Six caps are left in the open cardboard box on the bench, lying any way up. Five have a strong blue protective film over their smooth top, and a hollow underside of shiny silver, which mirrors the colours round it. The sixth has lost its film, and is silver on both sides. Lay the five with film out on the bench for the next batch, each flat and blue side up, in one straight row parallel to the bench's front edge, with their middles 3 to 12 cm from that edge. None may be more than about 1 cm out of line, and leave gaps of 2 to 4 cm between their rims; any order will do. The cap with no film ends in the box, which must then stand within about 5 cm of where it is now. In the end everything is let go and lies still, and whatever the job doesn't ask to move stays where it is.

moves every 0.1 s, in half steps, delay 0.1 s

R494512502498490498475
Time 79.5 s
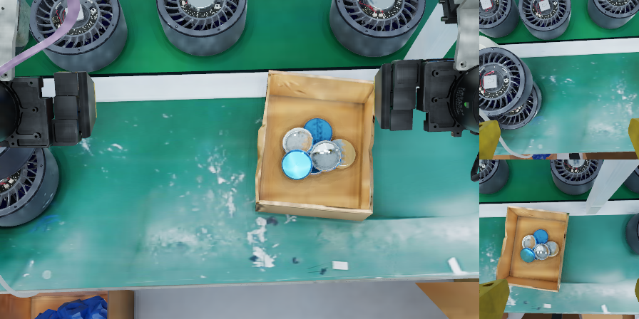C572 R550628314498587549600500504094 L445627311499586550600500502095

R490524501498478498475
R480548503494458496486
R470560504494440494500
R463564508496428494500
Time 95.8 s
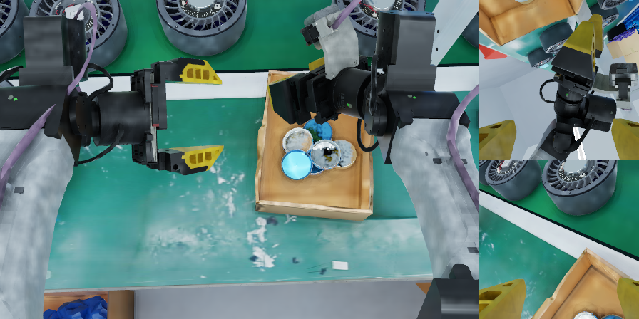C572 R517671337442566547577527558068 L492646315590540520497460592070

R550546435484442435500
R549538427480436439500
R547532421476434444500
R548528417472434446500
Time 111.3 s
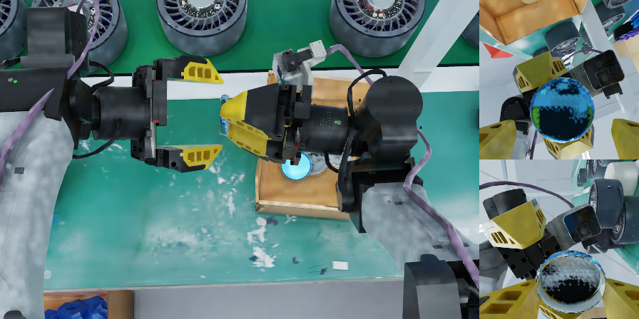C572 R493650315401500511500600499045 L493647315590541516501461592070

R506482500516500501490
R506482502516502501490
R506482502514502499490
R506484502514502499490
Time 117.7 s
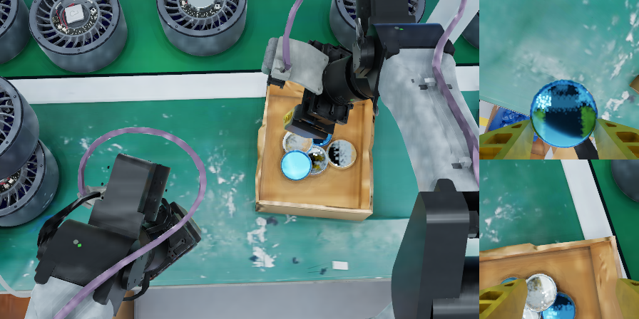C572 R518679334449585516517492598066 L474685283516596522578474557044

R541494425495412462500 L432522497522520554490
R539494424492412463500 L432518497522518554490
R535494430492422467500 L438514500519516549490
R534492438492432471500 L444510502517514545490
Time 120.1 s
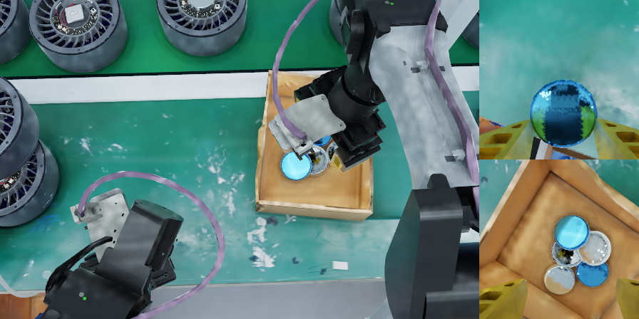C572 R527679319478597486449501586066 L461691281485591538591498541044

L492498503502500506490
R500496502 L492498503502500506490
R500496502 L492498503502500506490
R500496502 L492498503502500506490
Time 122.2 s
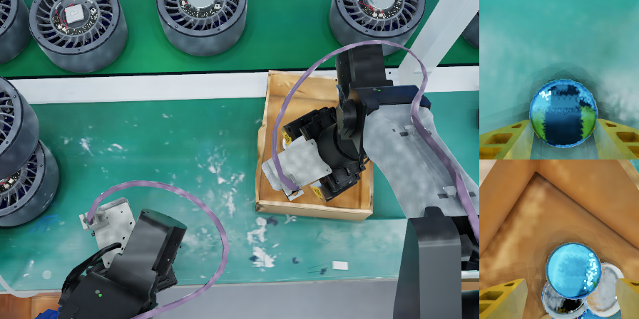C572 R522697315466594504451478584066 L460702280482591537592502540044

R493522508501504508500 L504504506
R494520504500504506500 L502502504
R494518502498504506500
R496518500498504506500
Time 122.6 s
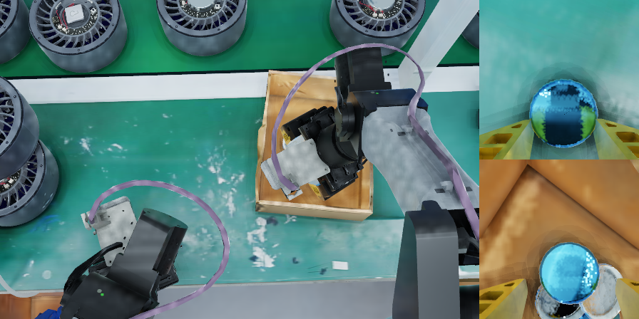C572 R522698317465594506451476584066 L460703281483591539592500540044

R496516498498504506500
R496516498498504506500
R496516498496504506500
R496516498496504506500
R496516496496504506500
R496516496498504506500
R496516496498504506500
R496516498498504506500
R496514498498504506500
R496514498498504506500
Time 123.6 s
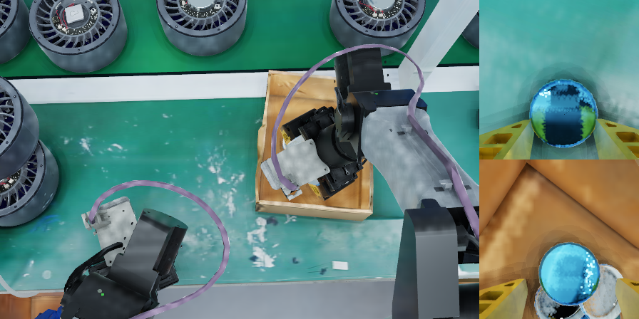C572 R522699317465594507451476584066 L460703281483591539592500540044

R496514498498504506500
R496514498498504506500
R496514498498504506500
R496512498496504506500
R498510498498504504500
R500504500
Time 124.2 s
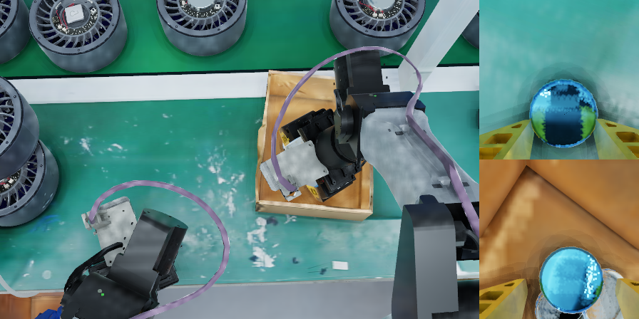C572 R522700316464593506452476584066 L460703281483591539592500540044

hold
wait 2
L503500492
L507500486
L505500486
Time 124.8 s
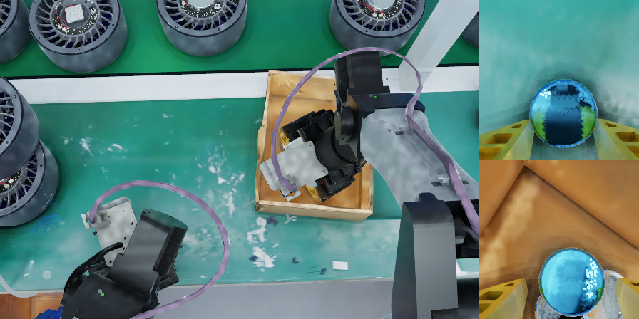C572 R522700316463593506453476585066 L460703281483591539592501539044

L499500488
L492500493500494500490
L492500493
L494500496
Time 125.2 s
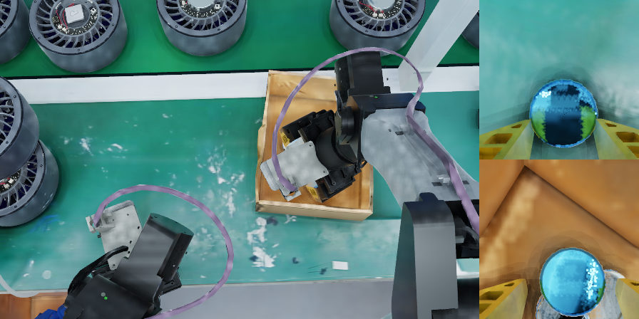C572 R522700316463593506453476585066 L461703280484591539592500538044

L496500496
L496500496
L496498496
L496498498
L494498496
L494498496
L496498498
L496500496
L496500498
L496498498
L496498498
L496498498
L496498498
L496498498
L496498498
L496498498
L496498498
hold
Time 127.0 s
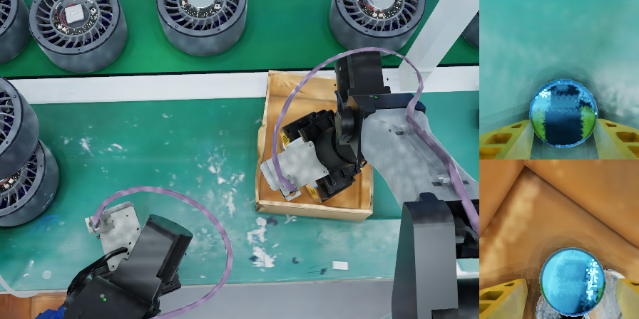C572 R522700316463593506453476585066 L461703279484591538592500538044

hold
hold
hold
hold
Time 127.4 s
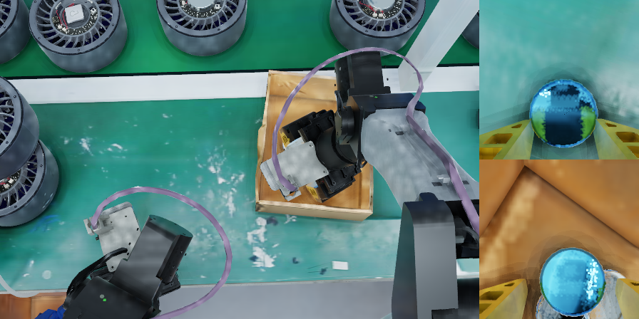C572 R522700316463593506453476585066 L461703279483591538592500539044

R500500502 L502498502500500500517
L502498502500500500517
R500502502500500500466 L502498502500500500512
R500502502500500500466 L502498502
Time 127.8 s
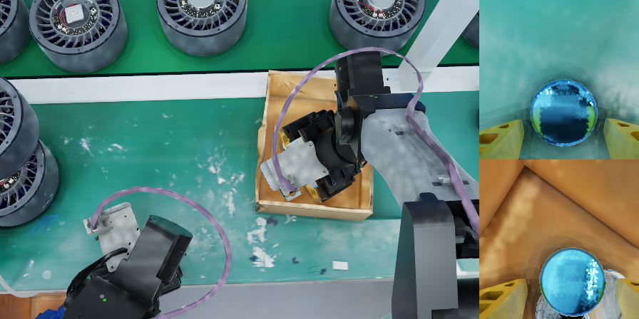C572 R522700316463593506453476585058 L461703279483591538592500540059

R500502502500500500482 L502482504
R500500500500500500489 L502468504
R500502500498500500489 L502426506
R500502500498500500489 L501392508
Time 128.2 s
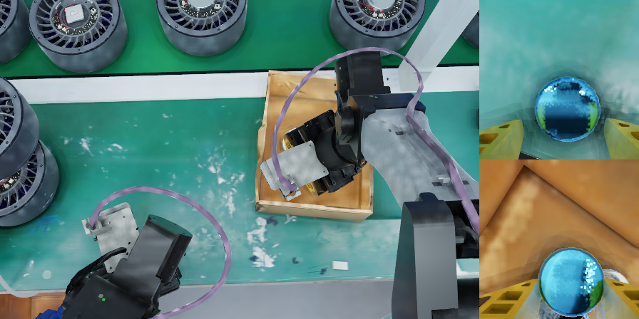C572 R522700317463593506453476585044 L460701279482591537592501540059

R500490500 L494368524502510500500
R500478500 L482366531496520504500
R500434500 L475374540492530505500
R500390504 L481380549488542505500
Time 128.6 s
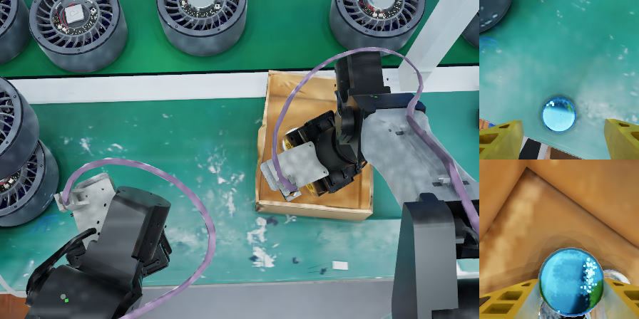C572 R522700316463593505453477585044 L458679286482588544591497542059

R502362498500510502490 L488382557488550501500
R505362480496522504490 L494380564492554499500
R511410453486542507490 L498380566494556498500
R514452441479558511490 L500384564496556498500
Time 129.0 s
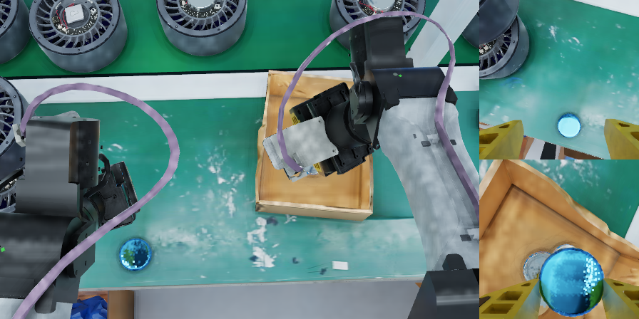C572 R522679319462592514459470586044 L452658296485590542595501531059

R516484443479570513490 L502398554496552496500
R516502447479576515490 L505412544496546496500
R517504455483578515490 L512444529496538496500
R516502465487578513490 L515464517496530496500
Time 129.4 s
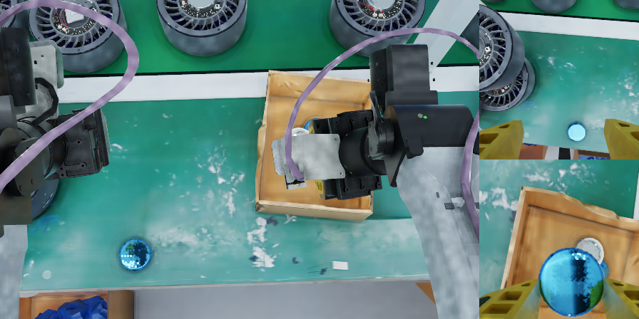C572 R525675309462591518490476597044 L448641307492590544599502514059

R518502471491580513490 L518484505496524494500
R520502475493580512490 L516490505498518494500
R526504476493582510490 L516494507500514494500
R528504478493584510490 L515494509502510494500
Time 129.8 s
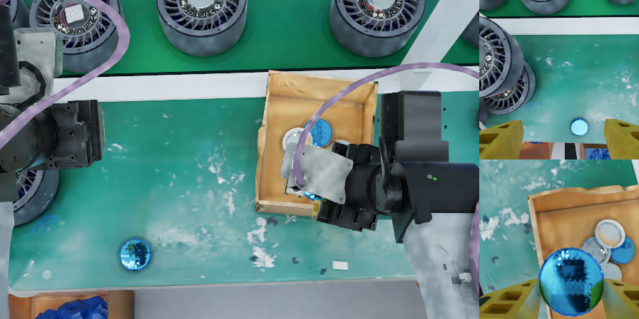C572 R527676301464589528528482594044 L449639307495591541600503507059

R527504480493584510490 L513492511504510494500
R530504478491584507490 L513492513506510494500
R530506478491584507490 L513492513506510494500
R530508474491584507490 L513492513506508494500
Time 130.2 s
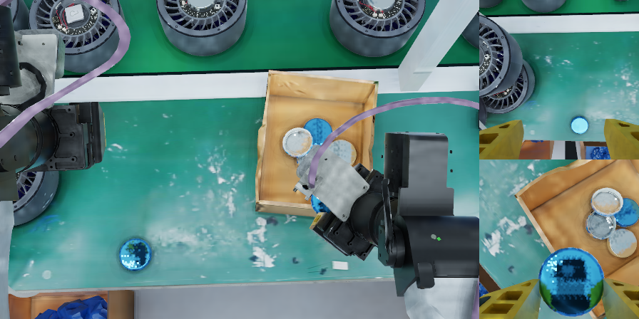C572 R530676295472588538563488576044 L449639306495591541600503506059

R528514468489584509490 L513492513506508494500
R530518466489584509490 L513492513506508494500
R532526466489584507490 L513492513506508494500
R532534466489584507490 L513492513506508494500
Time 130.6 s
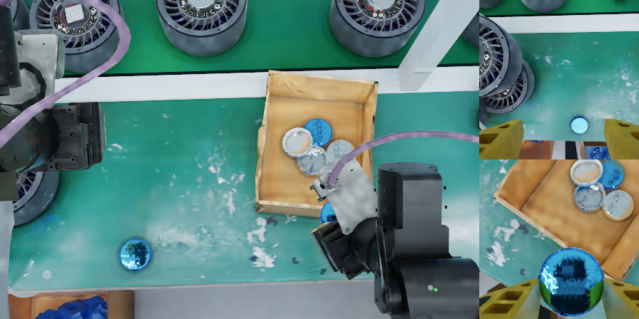C572 R532678289481588543588495548044 L449639306495591541600503506059

R530564472492576505490 L513492513506508494500
R530590478494568504490 L511492513504508496500
R524600494498550500490 L507492511504506498500
R519586513506532498490 L503492510
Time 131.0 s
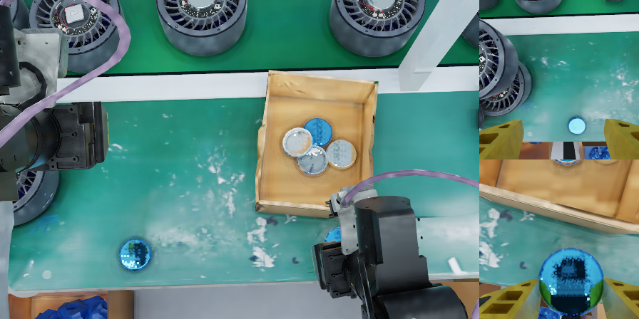C572 R535691281491592539599502517044 L450638307498591541600501504059

R512544533516518497490 L503496508
R507514541520510497490 L503496508
R505494540518506495490 L504496506
R506492534516504495490 L501496508
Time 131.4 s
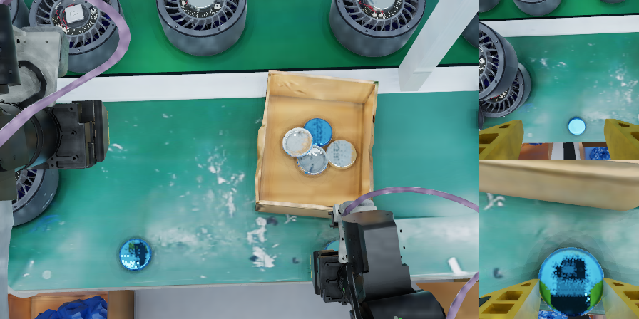C572 R536701280494592539600504508044 L450638307498591542600501503059

R508496527512504495490 L502496506
R509500521508502495490 L501496508
R509498519509502493490 L503496508
R507498518509502493490 L504496506
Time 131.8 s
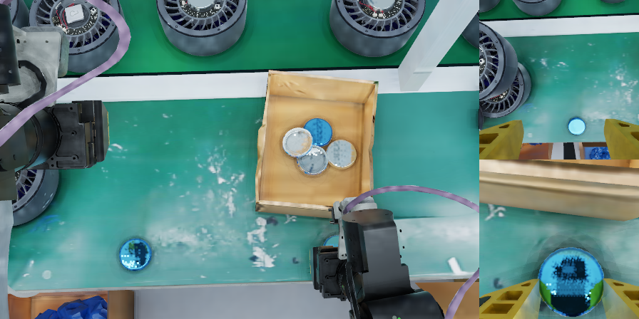C572 R535701282493591541600504507044 L450638307498591542600501503059

R507496518509502493490 L502496506
R507496518508502495490 L502496506
R507494518508502495490 L502496506
R507494516506502494490 L502496506
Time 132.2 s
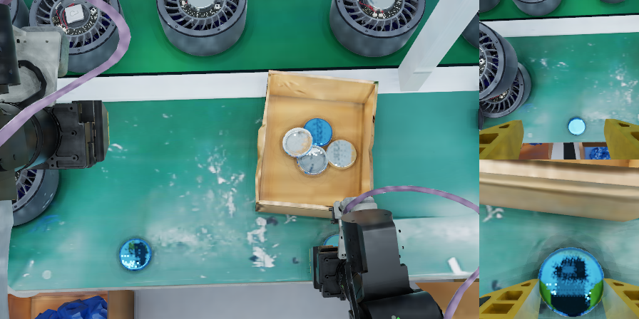C572 R536702282494591542600504507044 L450638307498591542600501503059

R507494516506500494490 L504496506
R507494516506500494490 L504496506
R507494516506500494490 L502496506
R507492516508500495490 L502496506
R505494516508500495490 L502496506
R505492516508500495490 L502496506
R507494516506500494490 L502496506
R507492516508500495490 L504496506
R507492516508500495490 L502496506
R505492516508500495490 L502498506
R507494516506500494490 L502498506
R507494516506500494490 L502498506
R505492516506500494490 L502498506
R505492516506500494490 L502498506
R505492516508500495490 L502498506
R507492516508500495490 L502498506
R507492516508500495490 L502498506
R507492516508500495490 L502498504
R505492516506500494490
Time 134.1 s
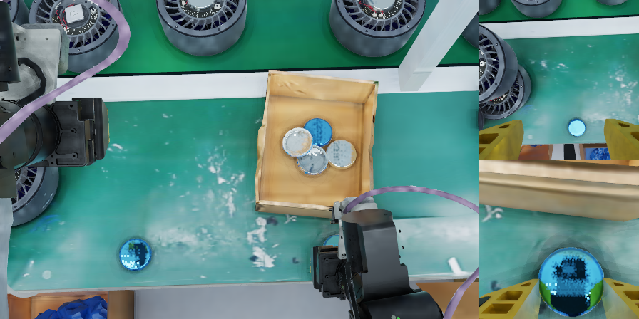C572 R536702282494591541600504507044 L450638308498591542600500503059

R505492516506500494490
R505494514506500494490
R507494514506500494490
R507494514506500494490
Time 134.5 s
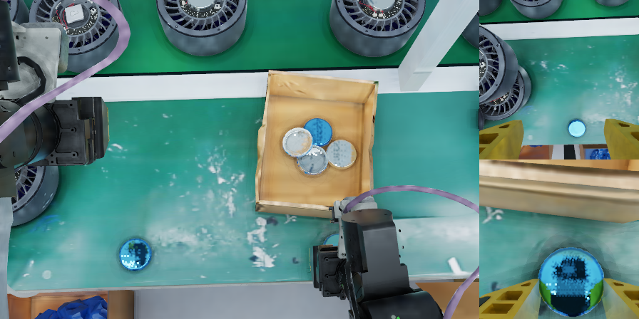C572 R536702282494591542600504507044 L450638308498591542600501503059

R511494515506500494490
R515494517506500494490
R513494515504500494490
R507494514504498494490
R503494512504496496517
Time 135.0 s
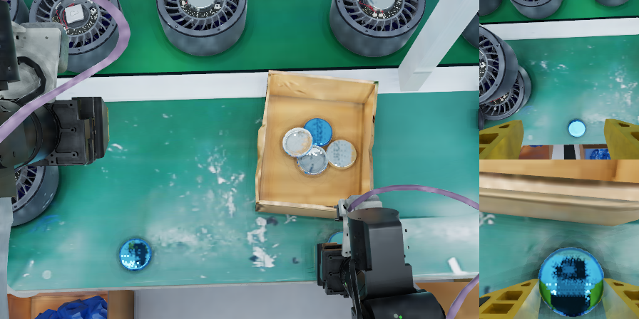C572 R537702283496590542600502505044 L450638308498591542600501503059

R503492512506498496517
R503494512506498496512
R503494514506498496500
R503480512504498496500
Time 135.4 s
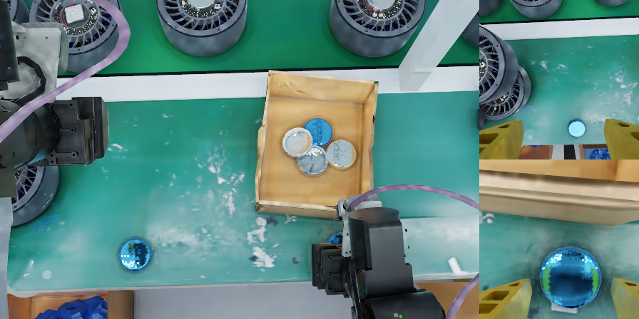C572 R537702283496590542600502505060 L450638308498591542600501503059

R503466512
R503424512
R503386512504500496500
R500372526502482496509
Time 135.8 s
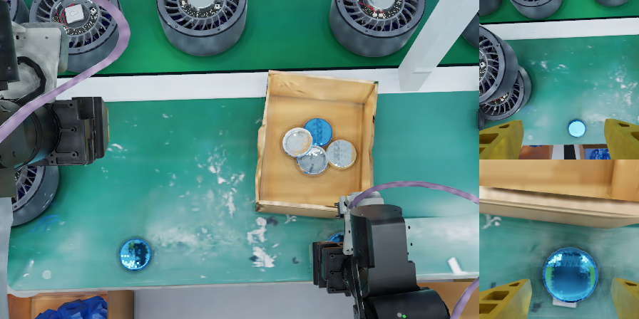C572 R537696284496590543600502506060 L450638308498591542600501503059

R500384530496466494509
R495432538489446489506
R489464547487430489500
R482486557491418489500
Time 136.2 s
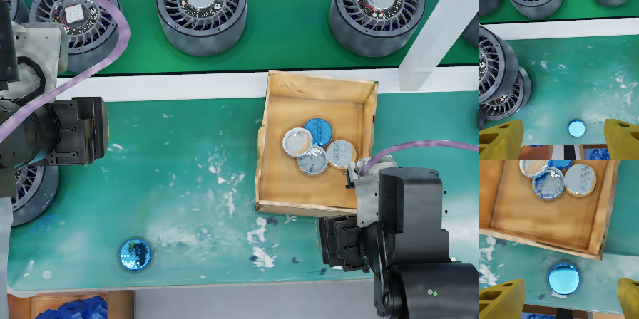C572 R538679290492590542598500518068 L450638308498591543600501503059

R482488567497414492500
R481484575503412492500
R482480583506410494500
R482480585508410495500
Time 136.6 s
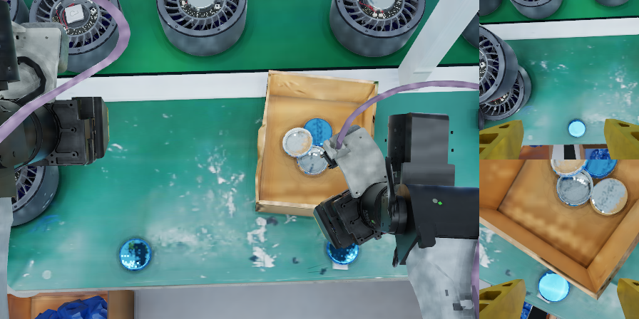C572 R536680298482595527585501553069 L450638308498591543600501503059

R484484583506412494500
R483488577504412494500
R485490571500414494500
R484494563496414496500
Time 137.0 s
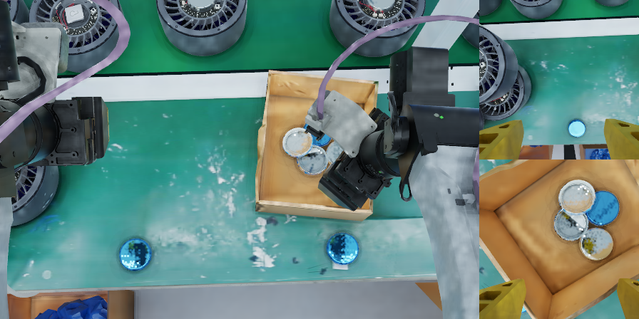C572 R535679312476595519557498582069 L450638308498591543600501503059

R484496557494416496500
R483498543492424495500
R482500531490432495500
R483502513490448497500
